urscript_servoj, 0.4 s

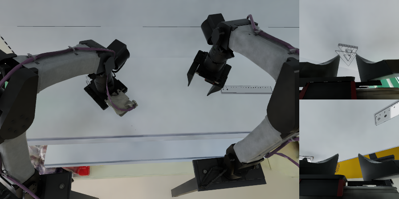R joints 8 95 70 -60 0 42, 275 -246 87, 7 1 -100, -55 -83 -5, 71. L joints -40 113 80 -56 0 101, 308 100 33, 1 0 -100, -63 77 0, 56. Camera -82 3 713, 45 -9 -89, -10 -99 5
servoj([0.1445, 1.6647, 1.2175, -1.0558, -0.0018, 0.7313]) # right
rq_move(47) # right
servoj([-0.6942, 1.9780, 1.3955, -0.9801, -0.0080, 1.7627]) # left
rq_move(92) # left

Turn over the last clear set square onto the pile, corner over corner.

servoj([0.1445, 1.6647, 1.2174, -1.0558, -0.0034, 0.7313]) # right
rq_move(43) # right
servoj([-0.6945, 1.9730, 1.3576, -0.9617, -0.0104, 1.7671]) # left
rq_move(106) # left
